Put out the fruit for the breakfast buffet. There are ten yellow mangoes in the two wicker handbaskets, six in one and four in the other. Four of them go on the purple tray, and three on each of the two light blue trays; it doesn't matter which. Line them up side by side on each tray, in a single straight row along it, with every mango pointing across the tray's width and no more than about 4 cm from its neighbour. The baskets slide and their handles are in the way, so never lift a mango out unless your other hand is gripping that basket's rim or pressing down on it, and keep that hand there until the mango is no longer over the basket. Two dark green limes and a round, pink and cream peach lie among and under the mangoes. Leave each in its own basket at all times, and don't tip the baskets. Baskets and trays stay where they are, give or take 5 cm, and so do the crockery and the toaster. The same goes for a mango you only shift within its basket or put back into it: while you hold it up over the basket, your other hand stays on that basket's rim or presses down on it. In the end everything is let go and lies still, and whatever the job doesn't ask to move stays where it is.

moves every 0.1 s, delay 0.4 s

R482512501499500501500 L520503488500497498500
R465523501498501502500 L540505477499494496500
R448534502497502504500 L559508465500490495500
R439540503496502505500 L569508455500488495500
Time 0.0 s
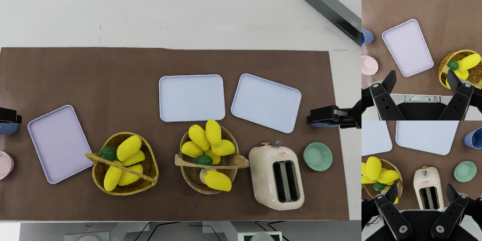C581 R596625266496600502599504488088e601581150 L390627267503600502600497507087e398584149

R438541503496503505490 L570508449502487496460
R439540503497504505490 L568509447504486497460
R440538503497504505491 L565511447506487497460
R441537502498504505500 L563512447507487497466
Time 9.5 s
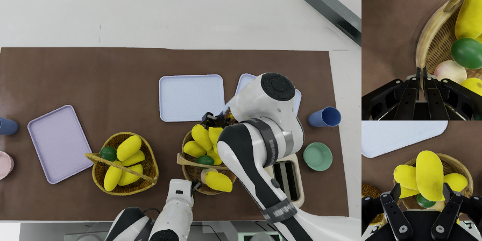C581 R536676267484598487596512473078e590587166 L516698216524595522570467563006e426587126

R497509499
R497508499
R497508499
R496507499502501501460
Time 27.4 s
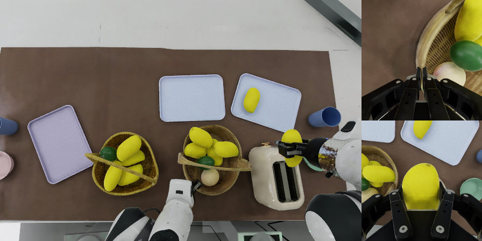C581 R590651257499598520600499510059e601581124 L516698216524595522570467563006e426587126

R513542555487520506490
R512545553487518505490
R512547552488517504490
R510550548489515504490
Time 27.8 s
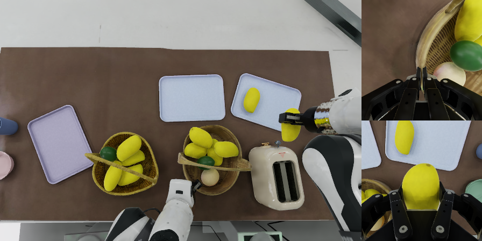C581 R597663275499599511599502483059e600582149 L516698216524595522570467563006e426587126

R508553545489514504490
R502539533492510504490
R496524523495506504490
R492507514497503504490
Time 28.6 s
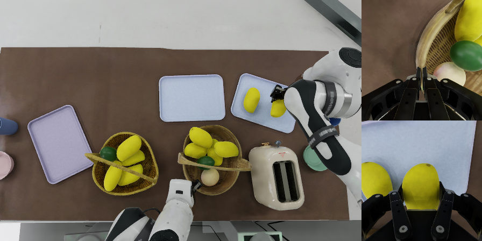C581 R609698298499600492589497455059e604600188 L516698216524595522570467563006e426587126

R489487501499501503490
R489488500499500503490
R489488500499500503490
R490489501500500503490
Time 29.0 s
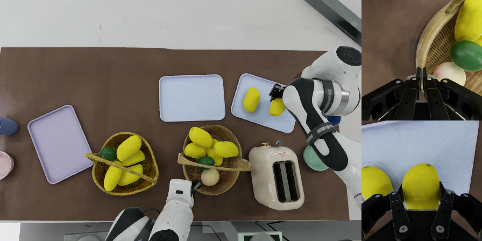C581 R609699299499600492589497454059e604601189 L516698216524595522570467563006e426587126

R493492501
R496496500
R499499499
hold
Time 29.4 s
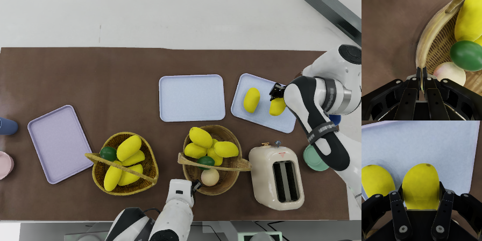C581 R608697299497600491589499454059e604601189 L516698216524595522570467563006e426587126

R501500498
hold
hold
hold
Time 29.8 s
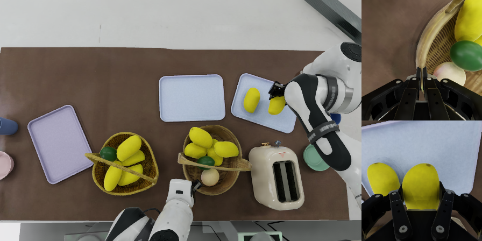C581 R606695300495600491589500453059e603601189 L516698216524595522570467563006e426587126

hold
hold
hold
hold
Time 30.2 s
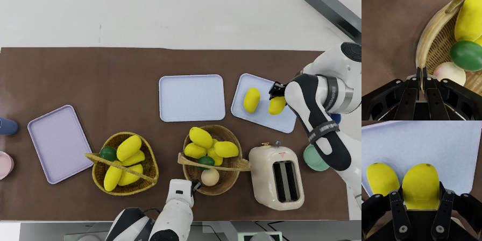C581 R606695300496600491589500454059e603601189 L516698216524595522570467563006e426587126

hold
hold
hold
hold
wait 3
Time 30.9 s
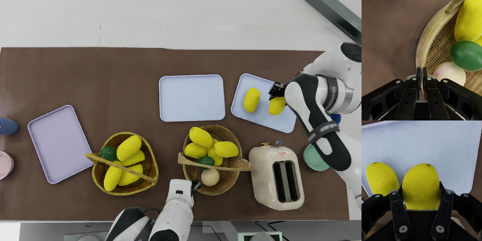C581 R606696299495599491589500454059e603601189 L516698216524595522570467563006e426587126

hold
R500508502499500501490
R500514502497500501490
R500528502495500502490
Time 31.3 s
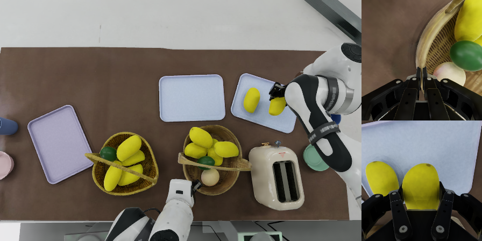C581 R606695299495599491589500454059e603601189 L516698216524595522570467563006e426587126

R500540504493500503490
R501540505493500503490
R502536507493500503490
R503524510495500503490
R503514511497500502490
R503507510
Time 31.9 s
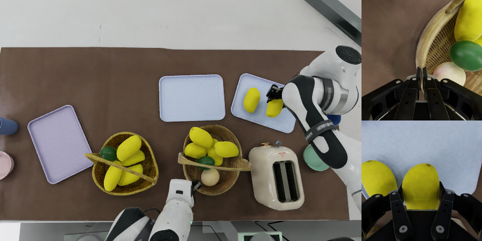C581 R605701297494599487589500454059e603603191 L516698216524595522570467563006e426587126

R503504509
R503503508498500501514
R503504507498500501509
R503504508498500501509
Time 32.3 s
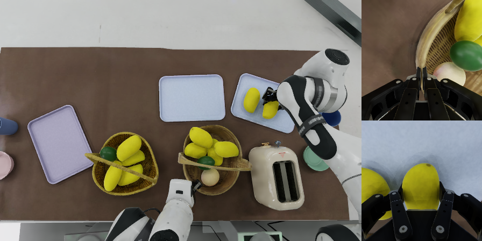C581 R605709297492598483589499454059e604607195 L516698216524595522570467563006e426587126

R503504508498500501506
R503504509
R501502508
R500500507
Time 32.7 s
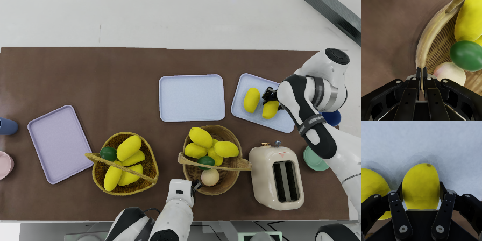C581 R605709297492598483589499454065e604607195 L516698216524595522570467563006e426587126

R498497504
R498496501
R498496499
R499498497
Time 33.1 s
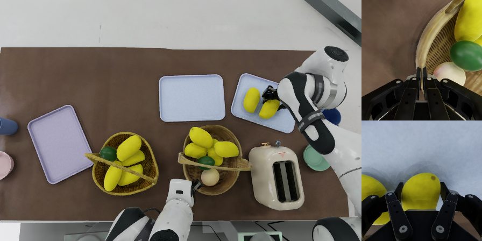C581 R607711299491598481589499454068e604610198 L516698216524595522570467563006e426587126

R497499498
R495499498
R491498500
R489498501
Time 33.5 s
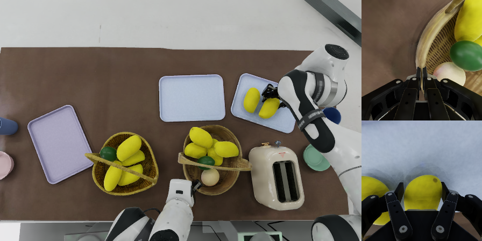C581 R606710300491598481589500455068e605611198 L516698216524595522570467563006e426587126

R492488502
R495478502
R496466501500503499500
R496458500500504498500
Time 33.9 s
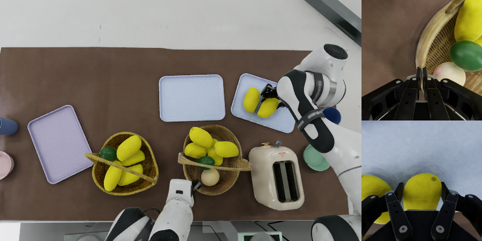C581 R604710300490598481589500455068e605611198 L516698216524595522570467563006e426587126

R486452490499510497511
R477450481498515496511
R464452469496520495510
R456456460495523494500
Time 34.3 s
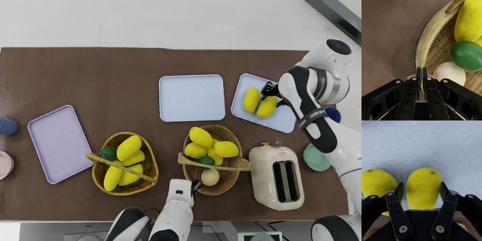C581 R603704301490598481590500456068e604610198 L516698216524595522570467563006e426587126

R452464452494524493500
R451471447494525492500
R451478443494525492500
R452482442494524493500
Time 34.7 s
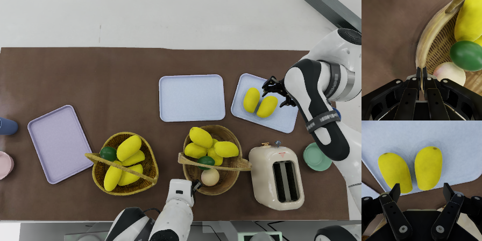C581 R596690298489597480583497444079e602606194 L516698216524595522570467563006e426587126

R453486440494524493500
R454487439495523493500
R454493438494525492500
R453498437494527491500
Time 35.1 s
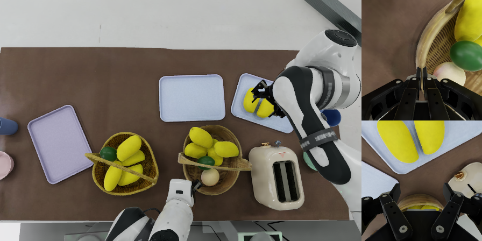C581 R579680286490596476567488426079e597598185 L516698216524595522570467563006e426587126

R456510437494527491500
R460521439494526491500
R474525454497519493500
R487525468499513495500
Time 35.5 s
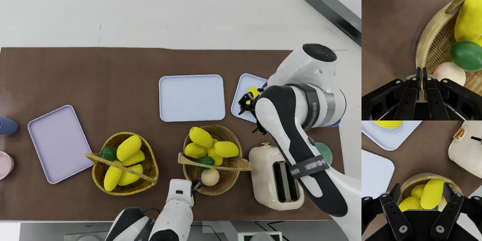C581 R563675271490595471547479414079e594592176 L516698216524595522570467563006e426587126

R498519481501509497500
R502514488502506498500
R503508492503505499500
R502504494503504499500
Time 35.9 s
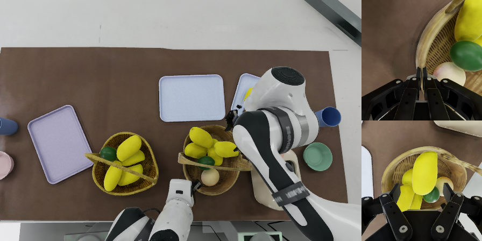C581 R550679256491594466526469409079e591588169 L516698216524595522570467563006e426587126

R502502495503504499500
R502502495503504499500
R502502495503504499500
R502502495503503499500
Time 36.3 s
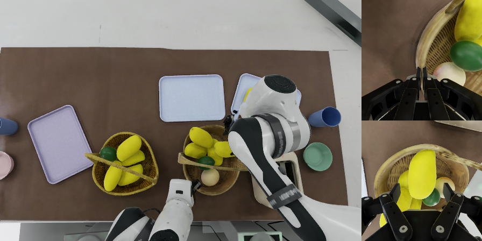C581 R549683253491593465523468408079e591588168 L516698216524595522570467563006e426587126

R502502494502503500500
R502501494
R501501496
R501501498
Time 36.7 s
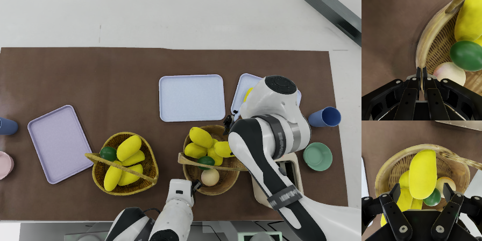C581 R549683253491594466522469408079e591587167 L516698216524595522570467563006e426587126

hold
R499501502
R499501502
R499501503
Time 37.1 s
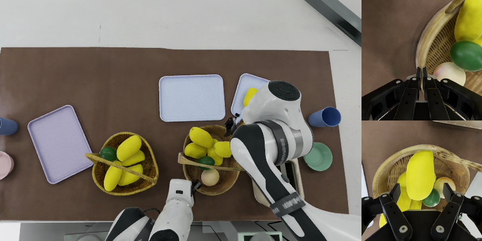C581 R550683251490594468520470407079e592586164 L516698216524595522570467563006e426587126

R499501503
R499501503
R499501502
R499501502
R499501502
R499501502
R499501502
R499501503
R499500503
R499499502
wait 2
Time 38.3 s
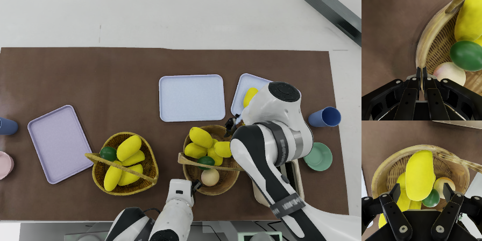C581 R550683251490594468519470407079e592586164 L516698216524595522570468563006e426587126

hold
hold
hold
R499516493
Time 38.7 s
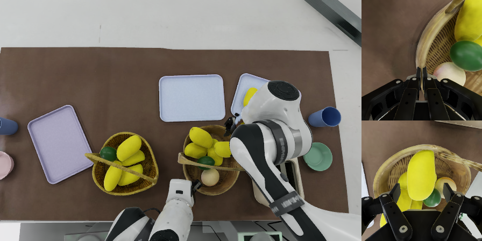C581 R550684252490594468519470407079e592586165 L516698216524595522570468563006e426587126

R498532488
R497538486
R498537486
R499526488
R500516491
R500509493
R500506494
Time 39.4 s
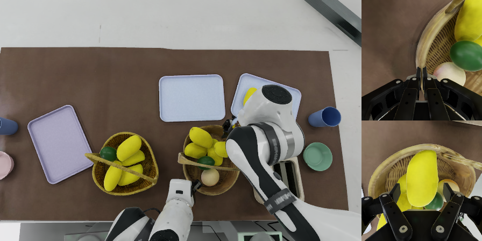C581 R549690250490594467519469407079e591587165 L516698216524595522570468563006e426587126

R500505495
R501504495
R501504495502499500460
R501503495502499500460
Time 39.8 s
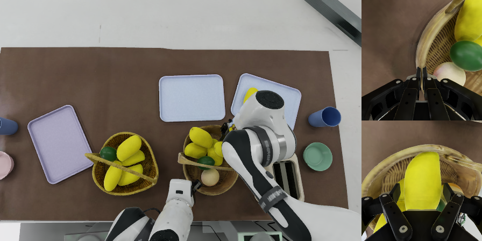C581 R548695249491594466519469407079e591587166 L516698216524595522570468563006e426587126

R501503495501499500460
R501502495501499500460
R502502495501499500460
R502502495501499500460
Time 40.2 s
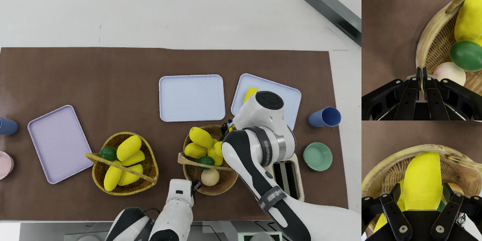C581 R548696249491594467519469407071e591587166 L516698216524595522570468563006e426587126

R502502495500499500460
R502502496
R501502498
R501502498
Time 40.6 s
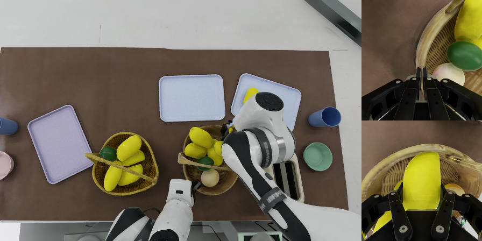C581 R548696248491594468519470407061e591587166 L516698216524595522570468563006e426587126

R501502499
R496495506
R491489514
R488481523500499500490
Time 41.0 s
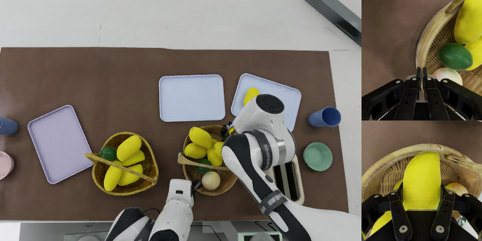C581 R548696248491594468520470406061e591587165 L516698216524595522570468563006e426587126

R486474532501498500490
R493469537502496500490
R501467540503494499490
R514465541506490499490
R525463542508487499490
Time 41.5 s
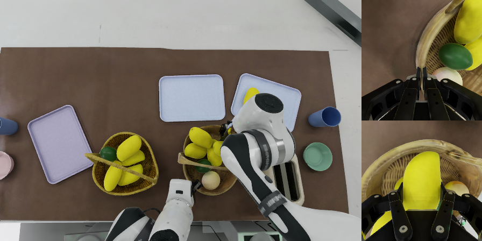C581 R546694249490595470521472406061e591587165 L516698216524595522570468563006e426587126

R541461543510483499490
R553459544512480498490
R565464540512478497490
R573468536512477497490
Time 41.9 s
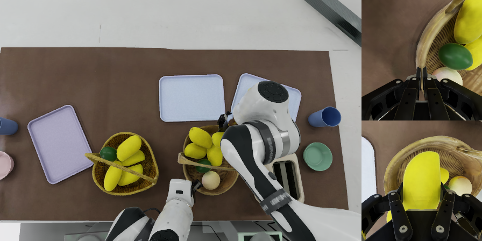C581 R545685258490596475528479406061e591587167 L516698216524595522570468563006e426587126

R577478532512477496490
R579486530512477495490
R579495528513478493490
R578501526513478491490
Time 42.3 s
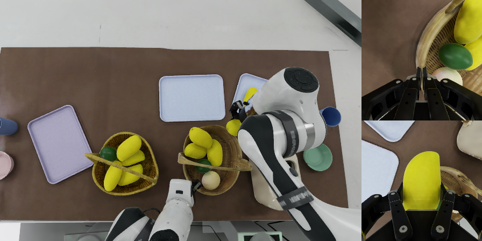C581 R558677270493599486547491412061e593587166 L516698216524595522570468563006e426587126

R576507524513477490490
R575511523513476490490
R573517522513474491490
R573522520512474491490
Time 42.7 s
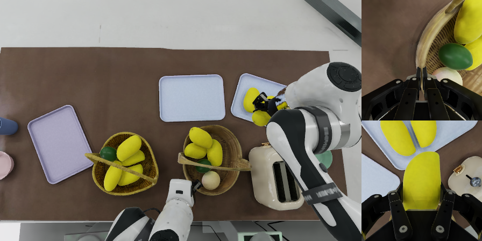C581 R581674280499600498567500426061e597586164 L516698216524595522570468563006e426587126

R568531518510475491490
R564538516509477491490
R545534513506484493490
R529527511503490494490
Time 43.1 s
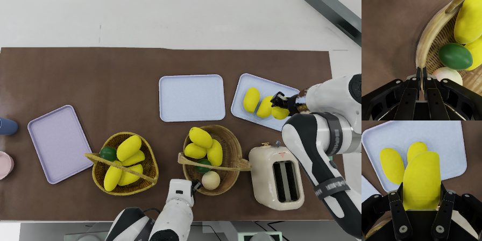C581 R602680288504599514584504446061e600585164 L516698216524595522570468563006e426587126

R515516510501495496490
R508508510500498497490
R507501509
R507498508
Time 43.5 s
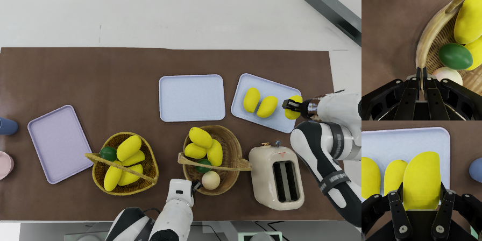C581 R618691291506597524594502466061e603586165 L516698216524595522570468563006e426587126

R507497508
R507497508
R507497508
R507497508
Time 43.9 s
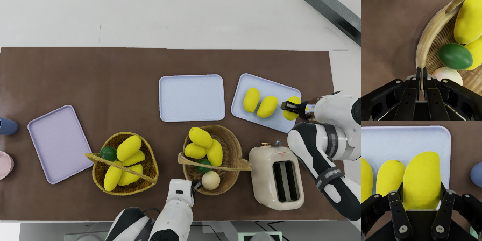C581 R620695291507597525595502468061e603587167 L516698216524595522570468563006e426587126

R506498508
R505499506
R503500504
R502501501
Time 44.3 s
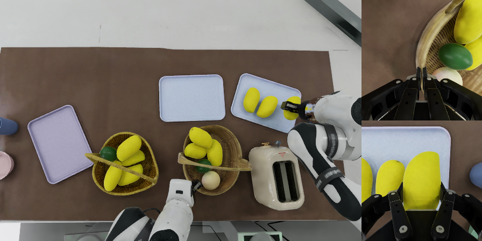C581 R620695292507597525595501469061e603587167 L516698216524595522570468563006e426587126

hold
R499500498
R499499497
R499499498
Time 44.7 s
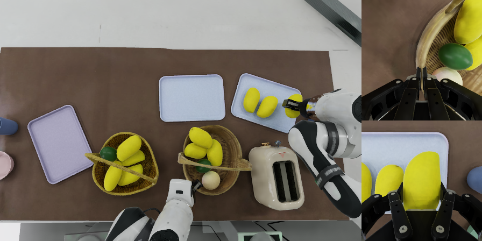C581 R621694294508596526595500469061e603587168 L516698216524595522570468563006e426587126

R499499498
R499499498
R499499499
R499499499
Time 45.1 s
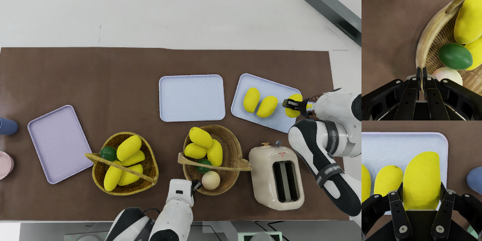C581 R622695294509596525595499469061e603588169 L516698216524595522570468563006e426587126

R499499499
R499499499
R499499499
R499499499
R499499499
R499499499
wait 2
R501505498
R501510498
R502524497499499501490
R503538496498499501490
R503540498
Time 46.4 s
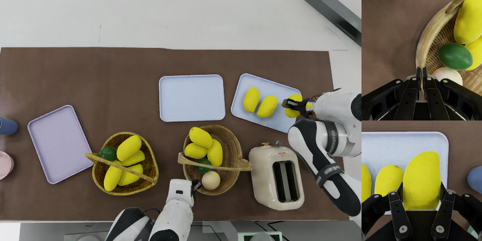C581 R621695294509597525595499469061e603588169 L516698216524595522570467563006e426587126

R504538502499499501490
R504529504
R503520505
R503513505
R503509505
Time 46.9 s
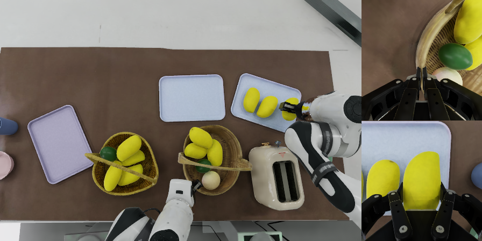C581 R621702291509597521595498469061e603589171 L516698216524595522570467563006e426587126

R503508505502499502514
R502507505502499502509
R502507505502499502509
R502508505502499502505
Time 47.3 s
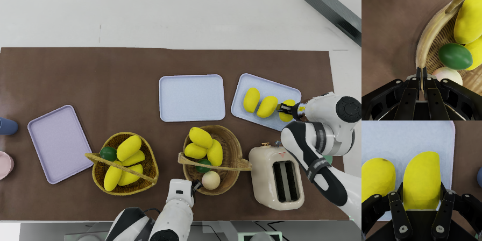C581 R622706291509598520595498469061e603590174 L516698216524595522570467563006e426587126

R502508505
R502508504
R501506503
R500504501
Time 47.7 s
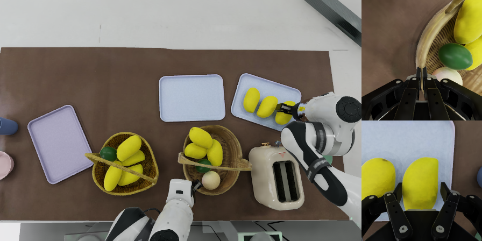C581 R622706291509598520595498469070e603590174 L516698216524595522570467563006e426587126

R498501501
R497499500
R497498500
R498487498
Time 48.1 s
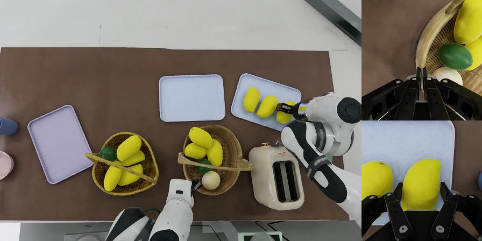C581 R623708292508597521595499469070e604591175 L516698216524595522570467563006e426587126

R499476497
R496462494499498500500
R492452490498496500500
R479445483494488500507
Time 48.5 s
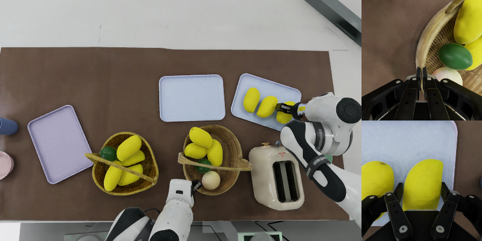C581 R622709293507597522595500470070e604591175 L516698216524595522570467563006e426587126

R467443478492481500507
R454447475490474500506
R446452473489470500500
R441459473490469500500
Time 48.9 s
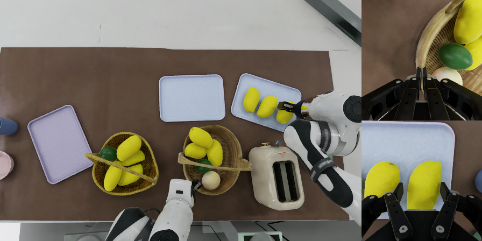C581 R621701293506597522596500473070e603589172 L516698216524595522570467563006e426587126

R439464473490469500500
R437469474491470500500
R437472474492471500500
R437475475493472500500
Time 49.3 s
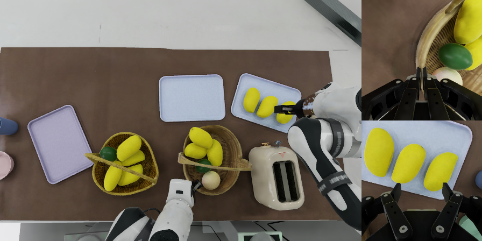C581 R607686287501599515600499500076e602585164 L516698216524595522570467563006e426587126

R437476475493473500500
R437478475492473501500
R437479475492472501500
R437485475491471501500
